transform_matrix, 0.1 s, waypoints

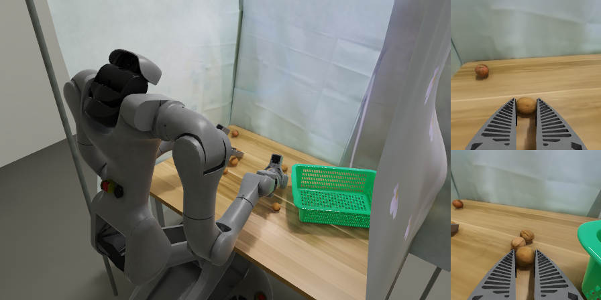R 578 -105 21, 79 29 -54, 34 -94 0, 37. L 601 139 20, 81 -8 -58, -11 -99 0, 39. Camera -465 -681 951, 63 53 -56, 64 -77 0
right matrix: 0.503 0.341 0.794 0.578 0.185 -0.940 0.286 -0.105 0.844 0.003 -0.536 0.021; gripper: 0.037
left matrix: 0.574 -0.106 0.812 0.601 -0.064 -0.994 -0.084 0.139 0.816 -0.004 -0.577 0.020; gripper: 0.039

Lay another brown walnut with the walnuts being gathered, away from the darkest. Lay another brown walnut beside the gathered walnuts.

right matrix: 0.513 0.349 0.784 0.577 0.189 -0.937 0.294 -0.105 0.838 -0.003 -0.546 0.021; gripper: 0.021
left matrix: 0.575 -0.100 0.812 0.601 -0.061 -0.995 -0.079 0.139 0.816 -0.005 -0.578 0.020; gripper: 0.021
